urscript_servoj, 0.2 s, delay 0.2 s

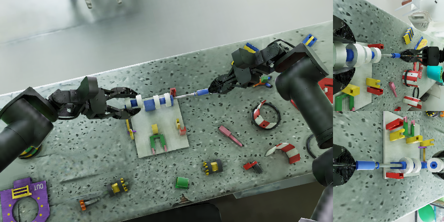R joints -51 -45 53 -59 -19 -6 78, 509 -233 53, -3 70 -71, 100 5 0, 0. L joints -74 45 -99 -82 56 -2 -41, 493 30 91, 4 -86 -50, -100 -6 1, 43. Camera 148 -13 1018, 31 -5 -95, -17 -99 0
servoj([-0.8939, -0.7895, 0.9265, -1.0339, -0.3241, -0.1034, 1.3660]) # right
rq_move(255) # right
servoj([-1.2976, 0.7904, -1.7210, -1.4314, 0.9858, -0.0312, -0.7202]) # left
rq_move(150) # left

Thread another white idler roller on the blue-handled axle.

servoj([-1.2873, 0.7715, -1.7223, -1.4074, 0.9740, -0.0499, -0.7214]) # left
rq_move(255) # left
